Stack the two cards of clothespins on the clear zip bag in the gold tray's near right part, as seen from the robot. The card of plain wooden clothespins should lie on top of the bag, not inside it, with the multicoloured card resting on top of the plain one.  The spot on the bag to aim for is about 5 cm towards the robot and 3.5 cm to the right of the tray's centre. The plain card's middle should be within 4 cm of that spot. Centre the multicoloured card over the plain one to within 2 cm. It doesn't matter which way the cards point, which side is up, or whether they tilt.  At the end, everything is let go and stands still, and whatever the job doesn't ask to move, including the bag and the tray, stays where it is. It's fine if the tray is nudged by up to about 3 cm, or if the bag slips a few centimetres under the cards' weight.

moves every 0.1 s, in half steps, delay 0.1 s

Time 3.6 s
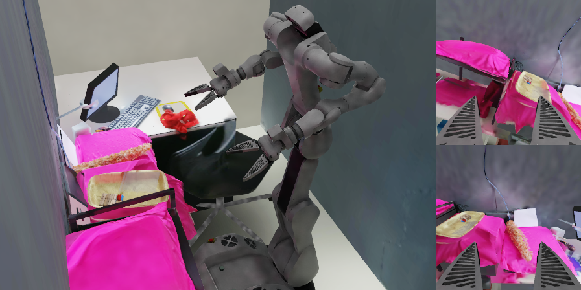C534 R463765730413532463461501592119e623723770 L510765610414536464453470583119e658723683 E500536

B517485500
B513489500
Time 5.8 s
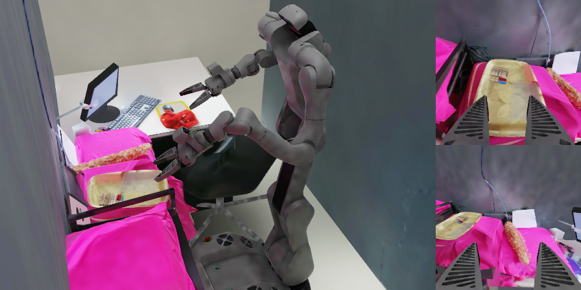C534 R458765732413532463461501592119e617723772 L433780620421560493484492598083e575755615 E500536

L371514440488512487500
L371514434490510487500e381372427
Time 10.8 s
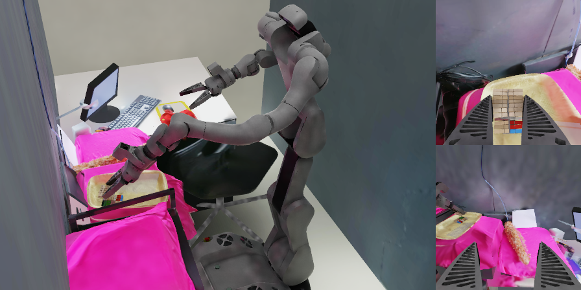C534 R458765732413532463461501592119e617723772 L391791607430571498499502600064e533717603 E500536

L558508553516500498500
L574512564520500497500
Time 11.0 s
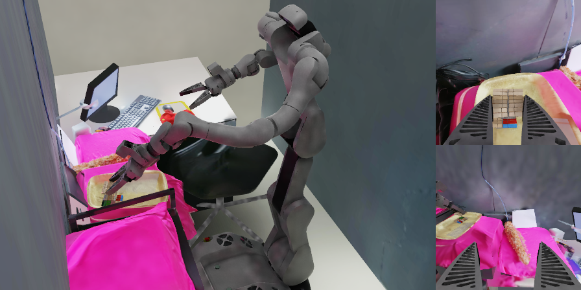C534 R458765732413532463461501592119e617723772 L395790612429571501499497600064e537721602 E500536

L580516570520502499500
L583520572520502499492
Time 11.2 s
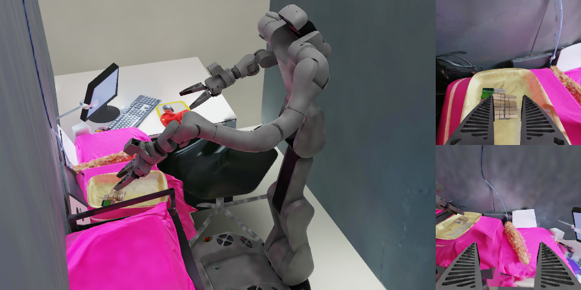C534 R458765732413532463461501592119e617723772 L401789618429570506498489599058e543727601 E500536

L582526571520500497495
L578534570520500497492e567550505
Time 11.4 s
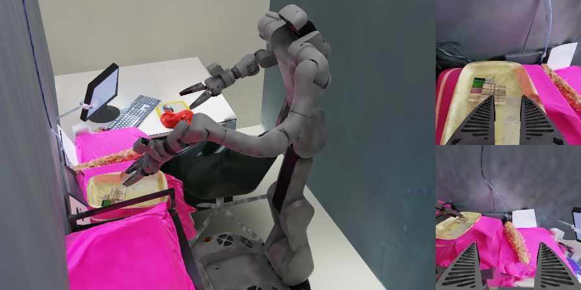C534 R458765732413532463461501592119e617723772 L411790625429569512498481598051e552735602 E500536

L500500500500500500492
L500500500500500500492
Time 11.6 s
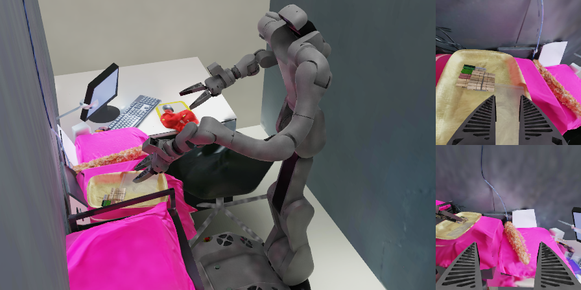C534 R458765732413532463461501592119e617723772 L415794630430570515499478597044e555737601 E500536

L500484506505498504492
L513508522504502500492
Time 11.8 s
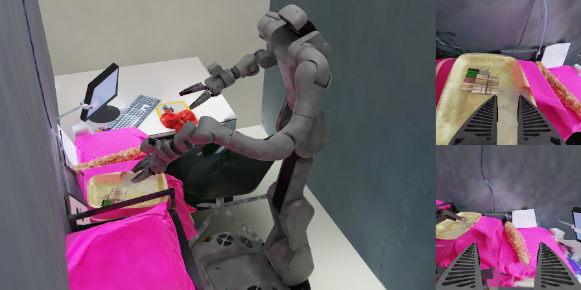C534 R458765732413532463461501592119e617723772 L414791629429569515498477597040e554736601 E500536

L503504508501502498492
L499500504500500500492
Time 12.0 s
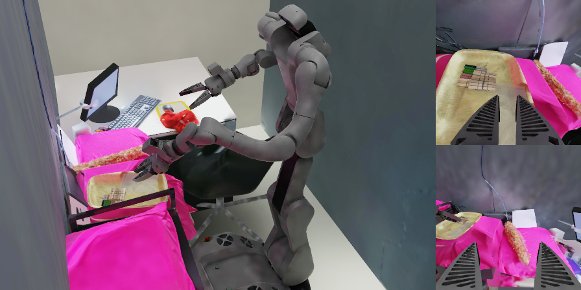C534 R458765732413532463461501592119e617723772 L415792630429569516499476597033e555738601 E500536

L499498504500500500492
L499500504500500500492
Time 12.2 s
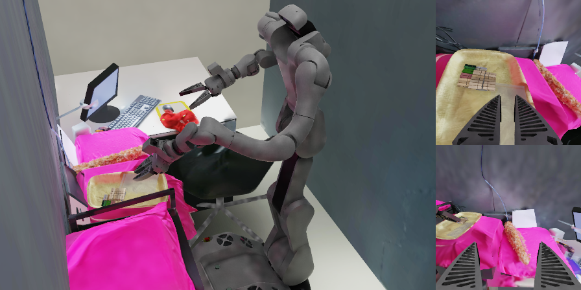C534 R458765732413532463461501592119e617723772 L415792630429569516499476597026e555738601 E500536

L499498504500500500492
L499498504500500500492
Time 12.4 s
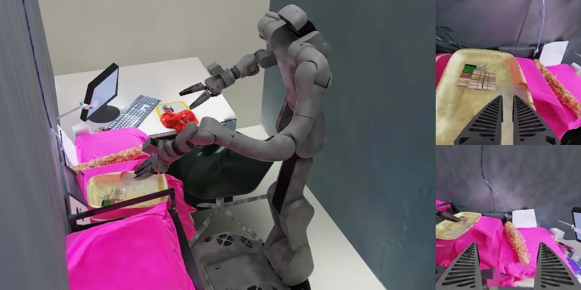C534 R458765732413532463461501592119e617723772 L415792630429569516498476597020e555738601 E500536

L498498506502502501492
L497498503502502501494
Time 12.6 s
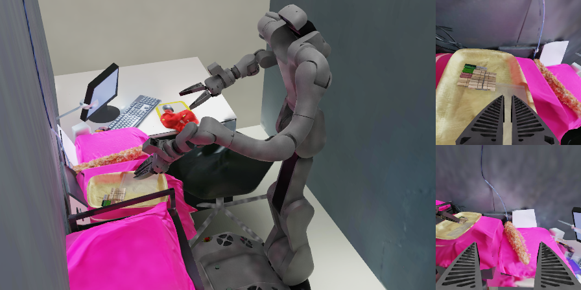C534 R458765732413532463461501592119e617723772 L415792631430569516499476597013e555738601 E500536

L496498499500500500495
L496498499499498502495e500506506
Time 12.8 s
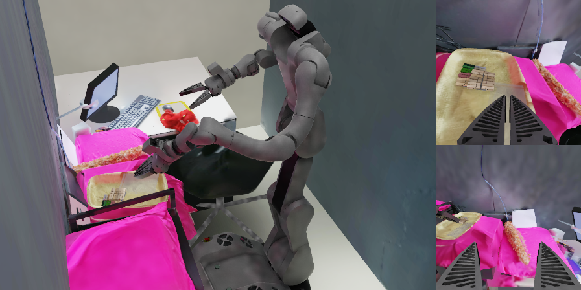C534 R458765732413532463461501592119e617723772 L415792631430569517499476597005e555737601 E500536

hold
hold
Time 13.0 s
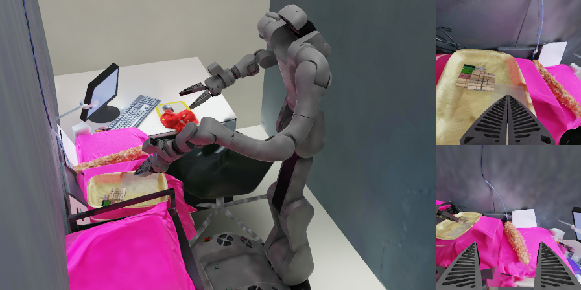C534 R458765732413532463461501592119e617723772 L415791631429569516499476597000e555738602 E500536

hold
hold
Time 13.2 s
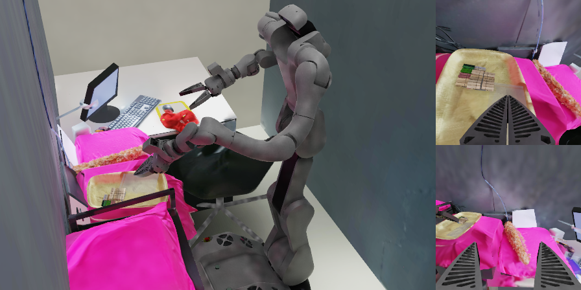C534 R458765732413532463461501592119e617723772 L415792631429569516499476597000e555738602 E500536

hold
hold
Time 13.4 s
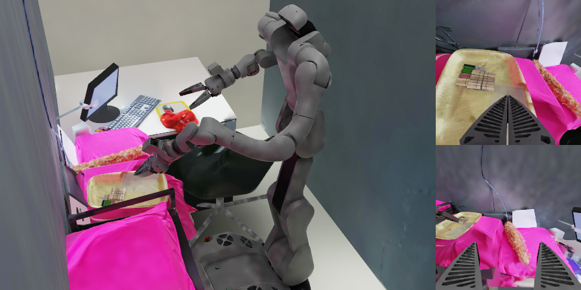C534 R458765732413532463461501592119e617723772 L415792631429569516499476597000e555738602 E500536

L488498487492500499540
L476496473486500499540
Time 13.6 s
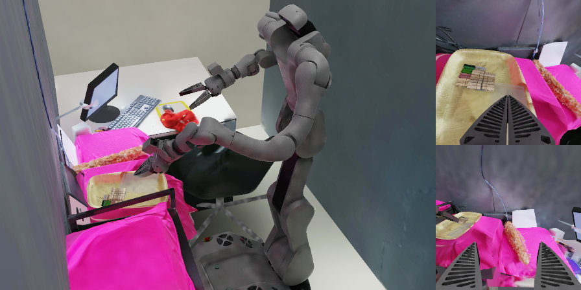C534 R458765732413532463461501592119e617723772 L415792630429569515499477597007e555738602 E500536

L467490463481500499540
L463488457479500498540e462452483
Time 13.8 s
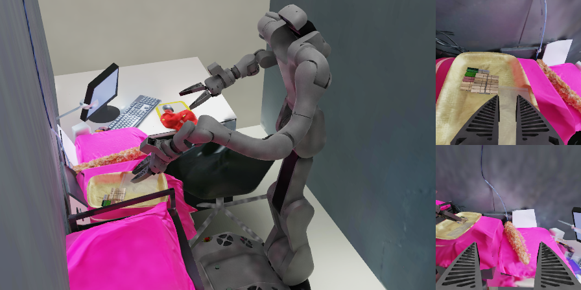C534 R458765732413532463461501592119e617723772 L412792628430570511498482598040e552736601 E500536

L461488457478500500537e462450483
L459482447478498500520
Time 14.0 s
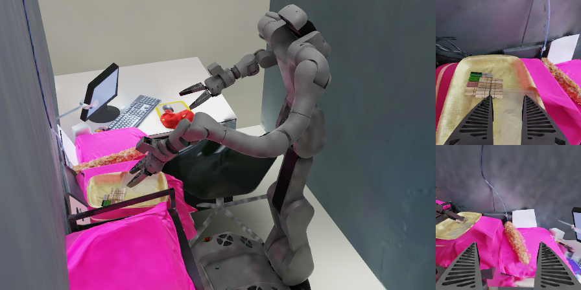C534 R458765732413532463461501592119e617723772 L409792625430572507499490599069e548732600 E500536

L465484454480498501507
L471484465485498500500
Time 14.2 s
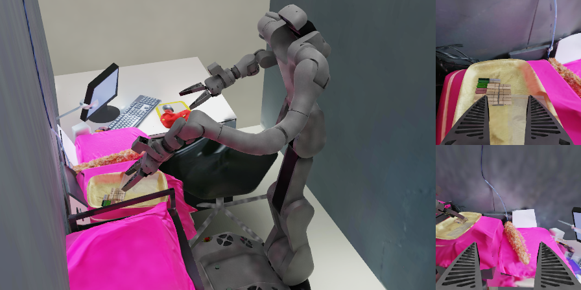C534 R458765732413532463461501592119e617723772 L406791620431572501498497600081e545728600 E500536

L483490483494498500500
L491494494
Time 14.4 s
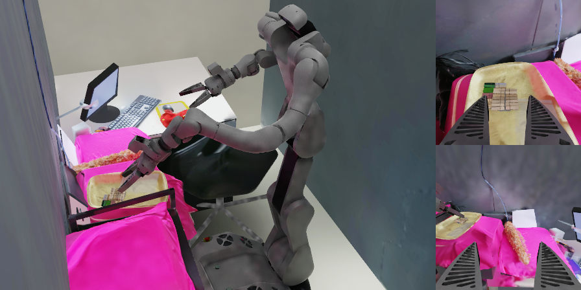C534 R458765732413532463461501592119e617723772 L403790617431572497498502600082e543726600 E500536

hold
Le500492494
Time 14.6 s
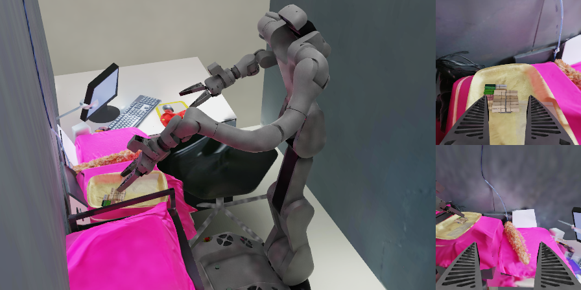C534 R458765732413532463461501592119e617723772 L403790617431572497498502600082e542725600 E500536

Le501492492
L500498496
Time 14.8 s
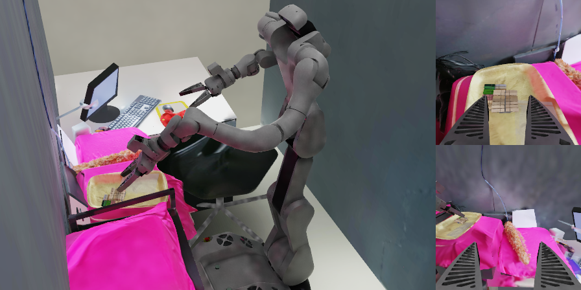C534 R458765732413532463461501592119e617723772 L402790617431572497498502600082e542725600 E500536

hold
hold
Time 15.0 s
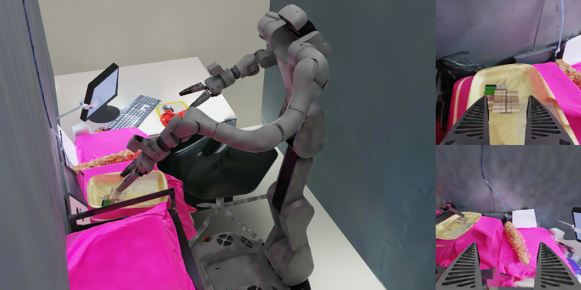C534 R458765732413532463461501592119e617723772 L402790616430572497497502600082e542724600 E500536

hold
L490518498500500500496
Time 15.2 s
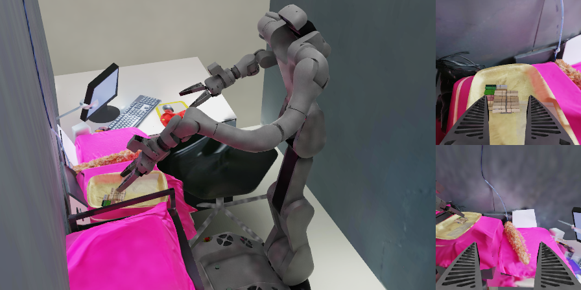C534 R458765732413532463461501592119e617723772 L402790617431572497497502600082e542724600 E500536

L477536493
L476544490500500500495
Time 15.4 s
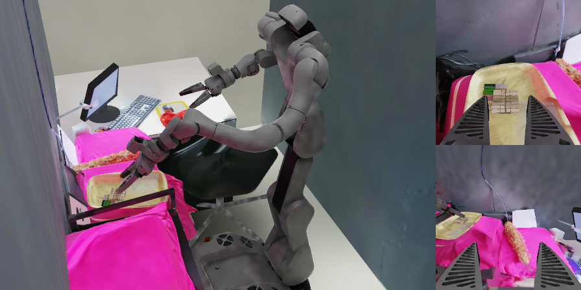C534 R458765732413532463461501592119e617723772 L401793616431572497498502600080e541724600 E500536

L479542494
L486532497
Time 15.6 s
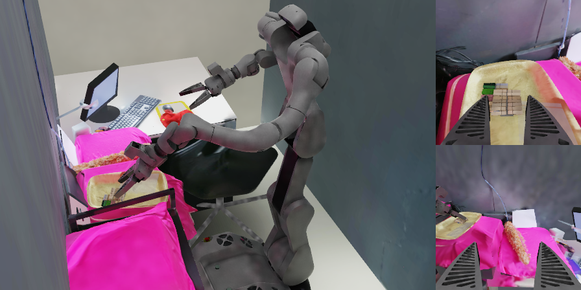C534 R458765732413532463461501592119e617723772 L399798616431572497498502600077e539723601 E500536

L494522498
L498512499
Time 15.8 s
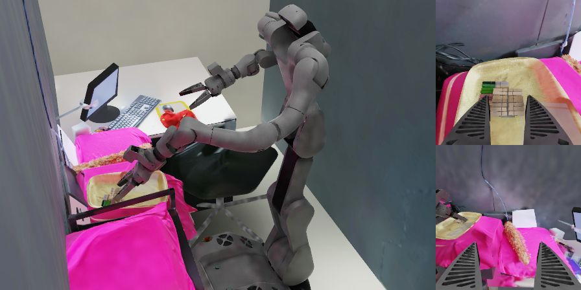C534 R458765732413532463461501592119e617723772 L398801615431572497497502600076e539723602 E500536

L500508500
L500506500500500500495
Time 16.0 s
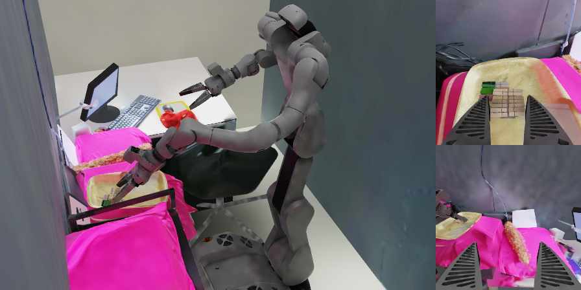C534 R458765732413532463461501592119e617723772 L398801615430572497497502600076e539723602 E500536

L499504502500500500495
L501504503498500499492
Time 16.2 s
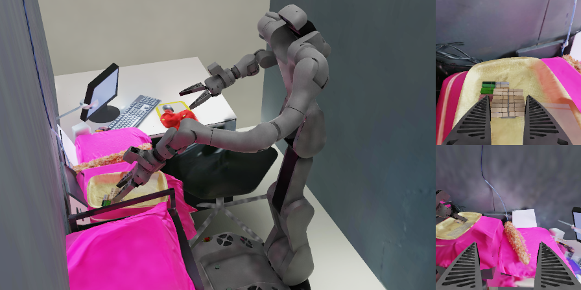C534 R458765732413532463461501592119e617723772 L398801615430572497497502600071e538724602 E500536

L502504501498500499492
L502504501500500500492
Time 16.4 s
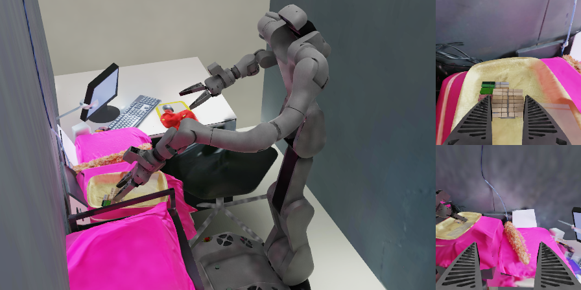C534 R458765732413532463461501592119e617723772 L398802615430572497497502600064e538724602 E500536

L502504501500500500492
L502504501500500500495
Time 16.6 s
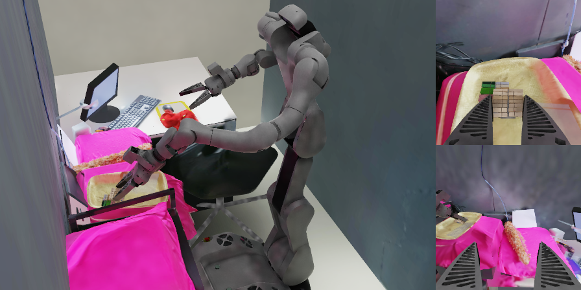C534 R458765732413532463461501592119e617723772 L398802615430572497497502600064e538724602 E500536

L502504501498500499495
L502490501498502499506
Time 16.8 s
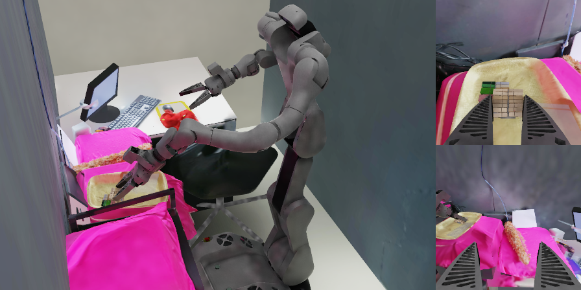C534 R458765732413532463461501592119e617723772 L398802615430571497497502600063e539724602 E500536

L503478499
L501454498
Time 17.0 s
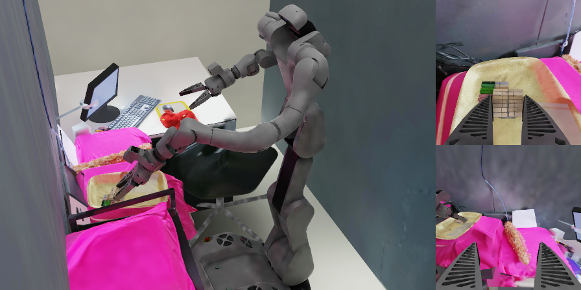C534 R458765732413532463461501592119e617723772 L398800616430572497498503600063e539723602 E500536

L500436500
L498456499
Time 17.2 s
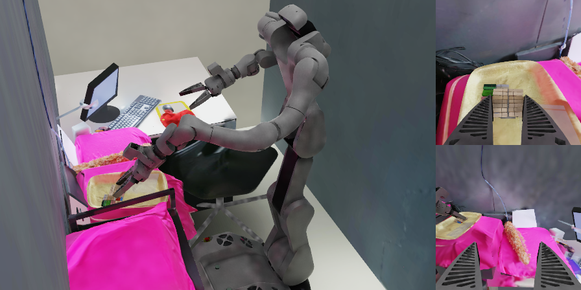C534 R458765732413532463461501592119e617723772 L398796615430572497498502600063e539723601 E500536

L500486500
hold
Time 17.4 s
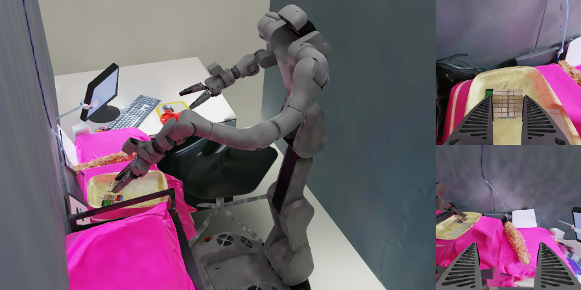C534 R458765732413532463461501592119e617723772 L398792615430571497498503600063e538722601 E500536

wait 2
L521500517509500499500
L541500533515500500500
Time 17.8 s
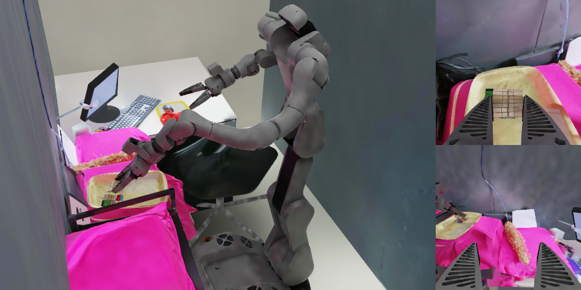C534 R458765732413532463461501592119e617723772 L399791617430571498498500600063e540723600 E500536

L563508547520500499500
L576512558524500499500
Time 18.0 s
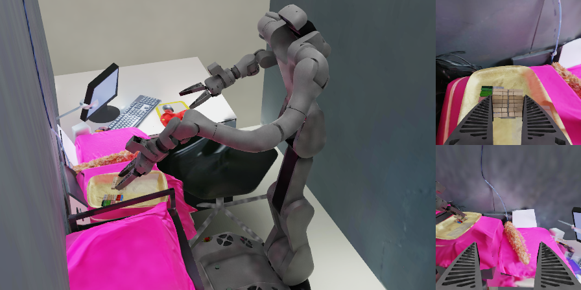C534 R458765732413532463461501592119e617723772 L402790620429571502498495600063e543725599 E500536

L580524560527500498500
L580534560527500498500
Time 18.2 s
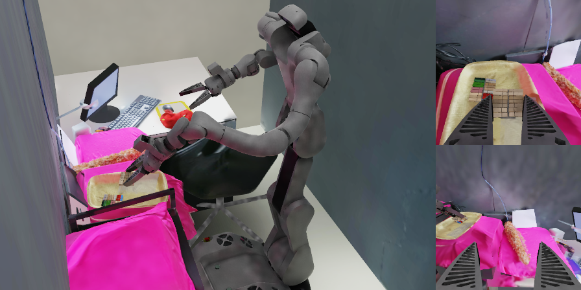C534 R458765732413532463461501592119e617723772 L409790625429570508497486599063e550731599 E500536

L555546539516500498500e553524491
L532556521507502498500e532506489
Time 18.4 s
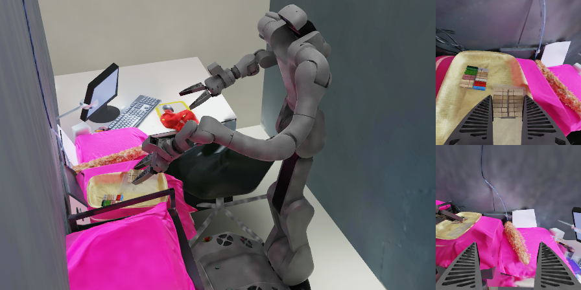C534 R458765732413532463461501592119e617723772 L417794633430570516498476597063e557735598 E500536

L510540496
L503530493
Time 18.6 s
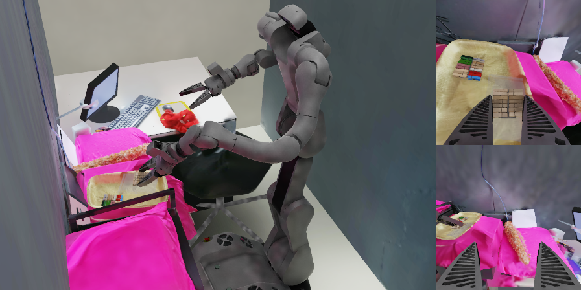C534 R458765732413532463461501592119e617723772 L418797633430569516498475597063e559736598 E500536

L501520496
L499514497
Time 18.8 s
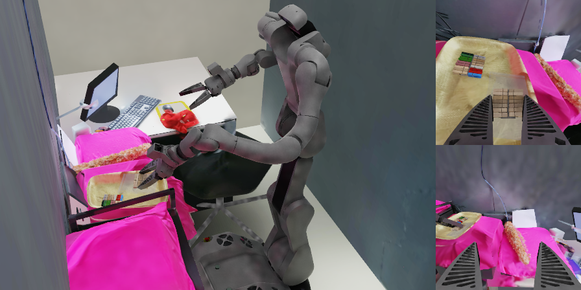C534 R458765732413532463461501592119e617723772 L419800633430569516498475597063e559736598 E500536

L499508497500498500514
L501504498500498500510
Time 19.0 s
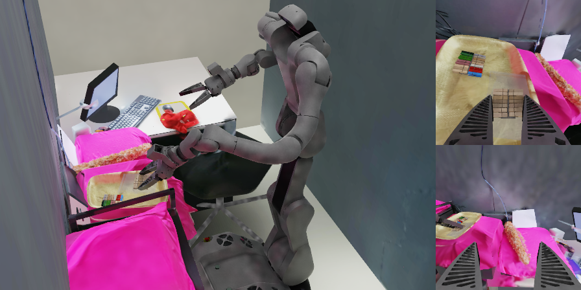C534 R458765732413532463461501592119e617723772 L419801633430569516498475597065e559736598 E500536

L501502498500500500506
hold
